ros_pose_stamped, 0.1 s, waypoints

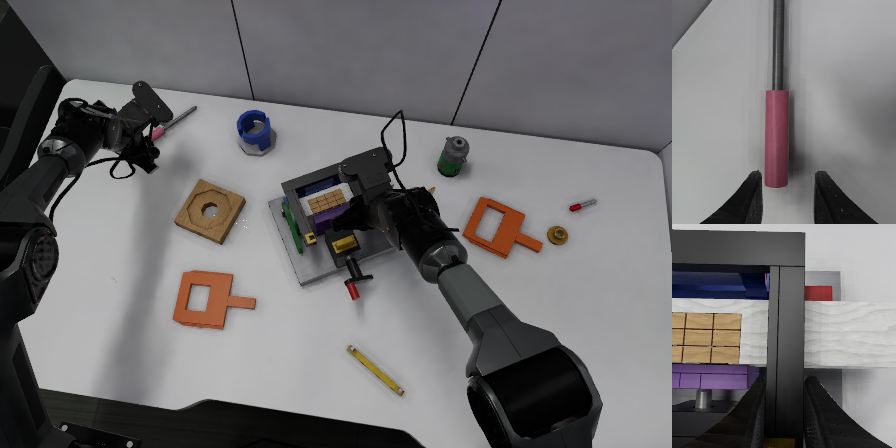R 457 -35 98, 42 27 -86, 53 -85 -1, 18. L 533 392 60, 41 14 -90, -56 -74 -37, 26. Camera 101 -46 870, 38 6 -92, 16 -99 0
right_pose: {position: {x: 0.4574, y: -0.0348, z: 0.0984}, orientation: {x: -0.929, y: -0.263, z: -0.250, w: 0.075}}
right_gripper: {position: 0.0180}
left_pose: {position: {x: 0.5335, y: 0.3924, z: 0.0603}, orientation: {x: -0.918, y: 0.330, z: -0.173, w: 0.141}}
left_gripper: {position: 0.0264}

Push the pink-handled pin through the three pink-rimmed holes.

right_pose: {position: {x: 0.4572, y: -0.0347, z: 0.0986}, orientation: {x: -0.928, y: -0.263, z: -0.252, w: 0.079}}
right_gripper: {position: 0.0000}
left_pose: {position: {x: 0.5318, y: 0.4052, z: 0.0563}, orientation: {x: -0.917, y: 0.334, z: -0.158, w: 0.149}}
left_gripper: {position: 0.0253}
